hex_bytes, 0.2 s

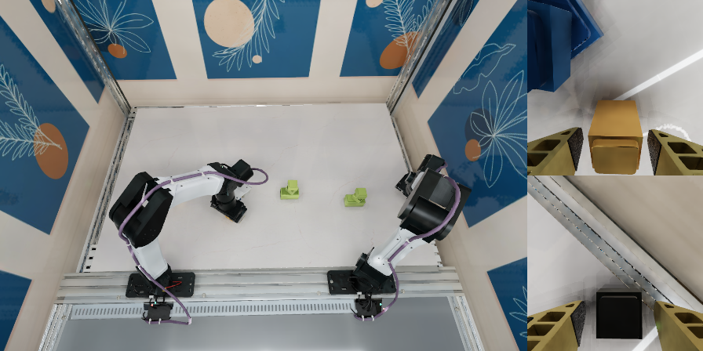R 533 924 489, 35 87 35, 70 0 -71, 54. L -117 910 398, 0 100 0, 84 0 -54, 53. Camera 939, 0 86 52, 100 0 0

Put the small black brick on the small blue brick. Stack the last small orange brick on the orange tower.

800800800800800800B678037F580280080A803B73
